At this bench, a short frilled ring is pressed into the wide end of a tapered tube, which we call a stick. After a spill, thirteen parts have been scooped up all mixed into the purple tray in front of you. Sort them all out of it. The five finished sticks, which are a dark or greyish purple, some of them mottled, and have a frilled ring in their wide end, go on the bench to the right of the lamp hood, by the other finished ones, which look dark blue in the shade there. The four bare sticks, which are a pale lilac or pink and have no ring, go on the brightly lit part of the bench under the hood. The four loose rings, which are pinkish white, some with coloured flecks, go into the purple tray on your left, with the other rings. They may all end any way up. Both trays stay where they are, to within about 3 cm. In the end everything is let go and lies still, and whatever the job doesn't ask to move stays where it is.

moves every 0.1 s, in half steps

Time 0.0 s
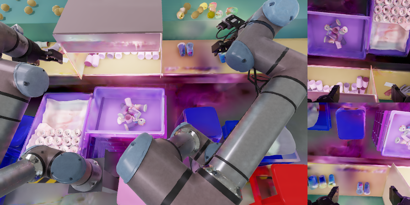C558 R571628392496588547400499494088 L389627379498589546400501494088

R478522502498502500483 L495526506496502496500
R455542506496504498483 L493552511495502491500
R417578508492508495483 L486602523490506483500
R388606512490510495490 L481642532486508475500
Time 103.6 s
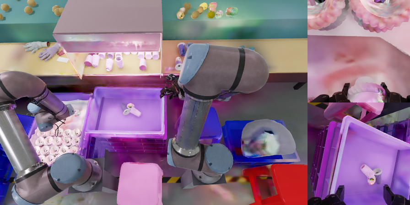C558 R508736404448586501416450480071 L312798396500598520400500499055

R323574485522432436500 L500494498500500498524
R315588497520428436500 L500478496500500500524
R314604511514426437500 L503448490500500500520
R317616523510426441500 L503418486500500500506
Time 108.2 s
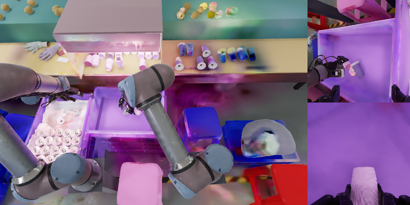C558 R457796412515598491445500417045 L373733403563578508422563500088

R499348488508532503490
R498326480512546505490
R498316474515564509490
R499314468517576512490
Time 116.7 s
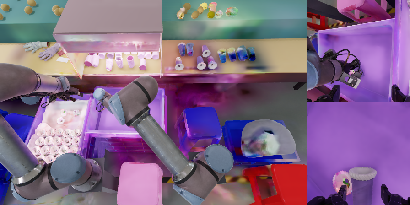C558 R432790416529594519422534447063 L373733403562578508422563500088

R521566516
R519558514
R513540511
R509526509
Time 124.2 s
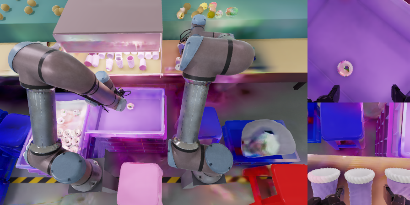C558 R558720469500600500400500497071 L428759412508599509422512438088

R479376462 L634618573503454536500
R471392449 L611598561503462530500
R465414440 L588580548504470524500
R470446451 L559554534502480516500
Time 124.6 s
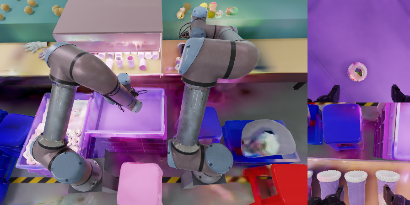C558 R555705464500600500400500497071 L444773421491599510435502424088

R479468466 L536534520503488510500
R488484479 L521518512501494506500
R493492489 L510510505
R497496494 L506504503
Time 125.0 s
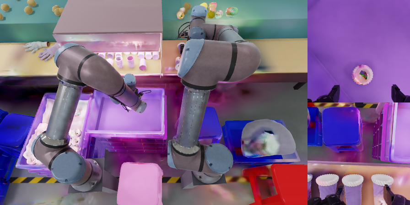C558 R553703461500600500400500497071 L447776422487599511438500422088

R498498496
hold
hold
hold
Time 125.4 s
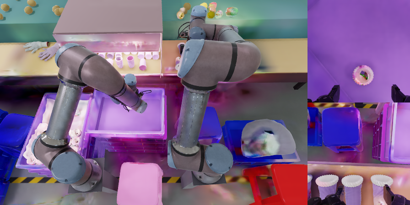C558 R553702460500600500400500497071 L448776423486598511438500422088

hold
hold
R491510485499500506517 L498520502500494498500
R481518470499500512517 L496540504500488498500
R462536438502500524517 L493566507502484498500
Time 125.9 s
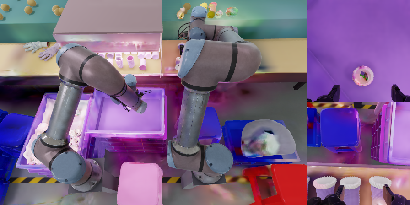C558 R551703459498600500400498497078 L448778423486599511439500421088

R448550415503500532517 L489586511502482498500
R431566385504500543500 L489584511502486498500
R418578366503500551500 L489576509502490500500
R410584351505500555500 L489576509
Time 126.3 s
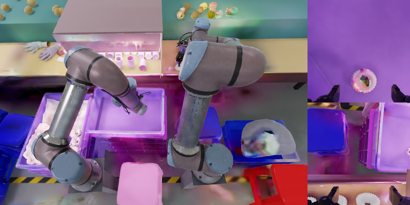C558 R544711446482598501402482497087 L447788424486599510444501417088

R404588342505500557500 L489580509
R401588338505500559500 L489580509
R401588338505500559500 L489578509
R404584344505502557500 L489568509
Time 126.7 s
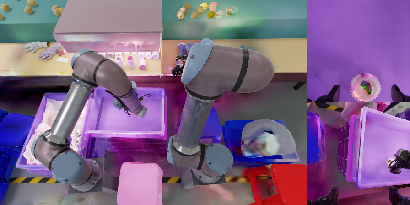C558 R532722427459591502409459496087 L445797425486598511445501416088

R409580353505502555500 L489558507
R423566376506502547500 L491540505
R438554396504502539500 L496526504
R456538430504500526500 L496514504500500498460
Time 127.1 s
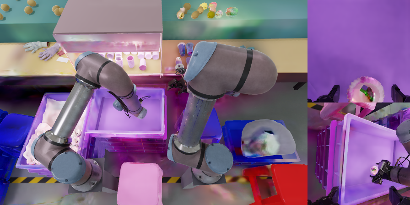C558 R523729412443582504418443496087 L445803425486598511445501416088

R474524455500500516500 L498506502500500498460
R486514477501500508500 L498502502500500498460
R495508489
R498504496 L500490500500500500460
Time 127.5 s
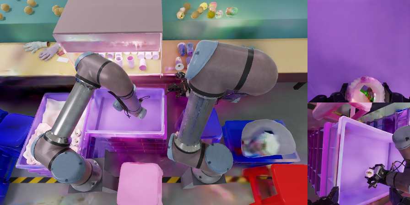C558 R520732407437578505422438496087 L444803426487599511445502416059

L502480498500500500460
L502458496500500500460
L504438496500500500460
L505414492498500500460
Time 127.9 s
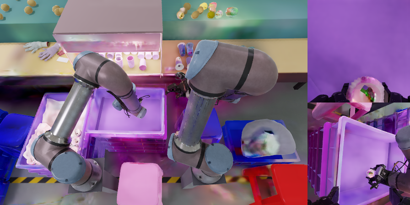C558 R520732407437578505422437496087 L444800425487599511445502416058

L503396486
L497374472496500498490
L488358459496500496490
L474344437495500491490
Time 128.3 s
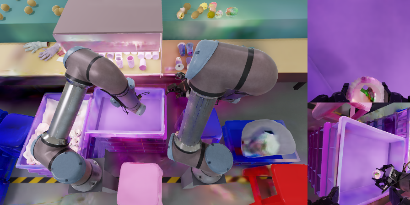C558 R520732407437578505422437496087 L444786423488599509445501416058

L463334420493500489490
L452342411491500487490
L449352405489500487490
L454380417491500489490
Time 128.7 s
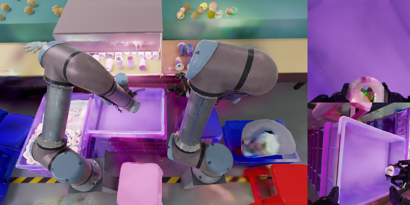C558 R520732407437578505422437496087 L439767413492600506445501416058

L459404428493500489490
L472436451495500493490
L481460468
L490476481
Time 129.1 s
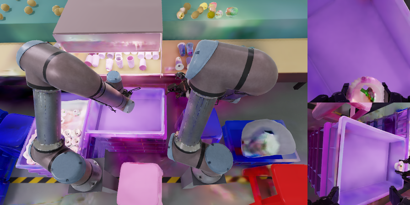C558 R520732407437578505422437496087 L435758406496600503445501416058

L495488489
L497492494
L498496496
L498496498
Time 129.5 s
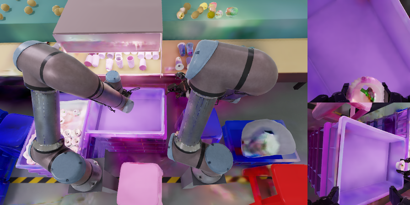C558 R520732407437578505422437496087 L435757406496600503445500416058

hold
hold
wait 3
L480502498500504500490
L458502496502508500490
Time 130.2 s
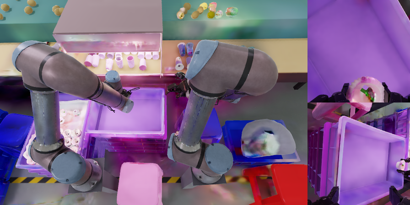C558 R520732407437578505422437496087 L434757405496600503445500417058

L412502492502516500490
L373500488504522500490
L333500482504530502490
L303500479506534503490
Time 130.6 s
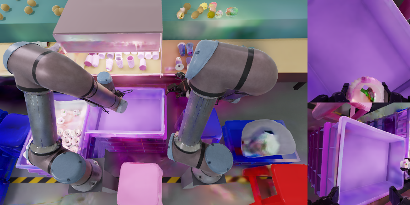C558 R520732407437578505422437496087 L421757404496600504438501422058

L285502476506538503490
L274504473506540505490
L270510472506540505490
L268514472506542505490
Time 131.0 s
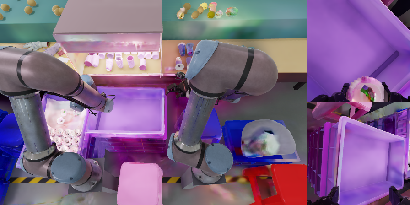C558 R520732407437578505422437496087 L398757402496600507428502431058

L266526470506540505490
L268538470504540504490
L276554471504540504490
L284566474506538505490
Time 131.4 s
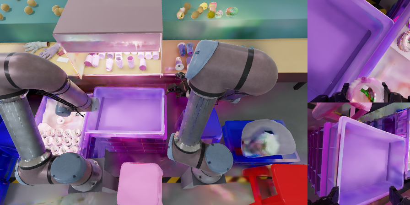C558 R520732407437578505422437496087 L366761398495599510416501446057

L307586476504534504490
L327602480504530504490
L367618483504524504490
L399630488504518502490
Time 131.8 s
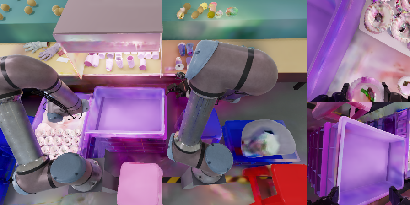C558 R520732407437578505422437496087 L345773396495599512410501457057

L434630492502512502490
L462628494502506502490
L480616496
L490604497
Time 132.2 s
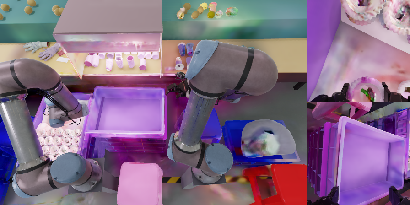C558 R520732407437578505422437496087 L340786395495599513408500461057

L496584500
L498570500
L500548500
L500532500
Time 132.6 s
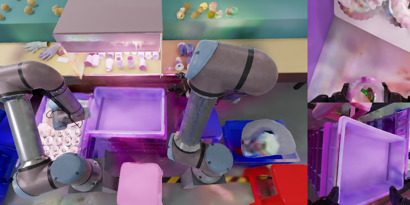C558 R520732407437578505422437496087 L339796395494599513408500461057

L500518500500500500524
L500510500500500500524
L500490498500500500524
L502474496500500500524
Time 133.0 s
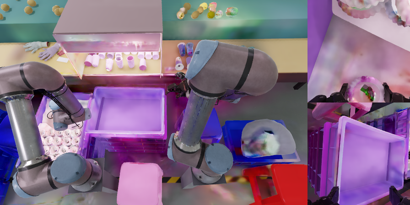C558 R520732407437578505422437496087 L339798395494599513408500461061

L503442492500500500520
L505412490500500500506
L511374491
L517344492
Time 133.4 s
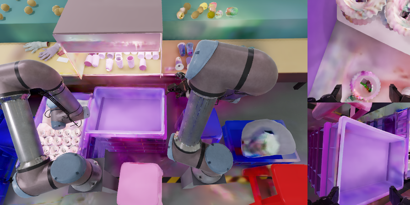C558 R520732407437578505422437496087 L339789394494599513408500461081

L522324496
L528314501
L528336503
L526362502
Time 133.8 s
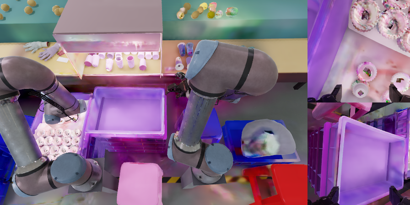C558 R520732407437578505422437496087 L342769394494599513408500461081

L518404500
L512438499
L508464499
L504480498
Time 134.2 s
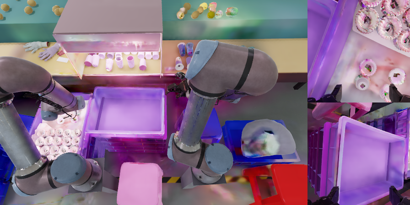C558 R520732407437578505422437496087 L344760395494599513408500461081

L504488498
L502492496
L502494496
L502496498
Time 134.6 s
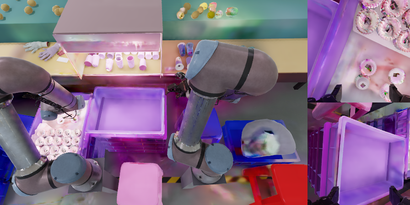C558 R520732407437578505422437496087 L344759394494599513408500461081

hold
hold
hold
hold
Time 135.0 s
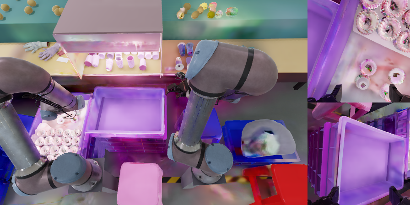C558 R520732407437578505422437496087 L344759394494599513408500461081

hold
hold
hold
hold
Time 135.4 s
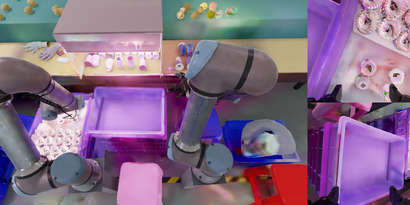C558 R520732407437578505422437496087 L344759394494599513408500461081

hold
hold
hold
hold
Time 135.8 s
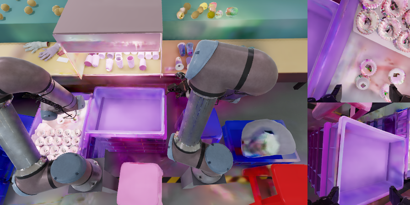C558 R520732407437578505422437496087 L344759394494599513408500461081

hold
hold
hold
hold
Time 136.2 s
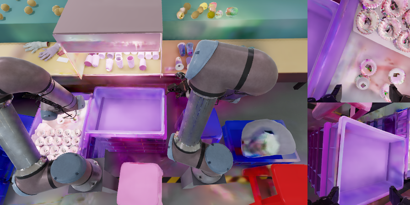C558 R520732407437578505422437496087 L344759394494599513408500461081

done
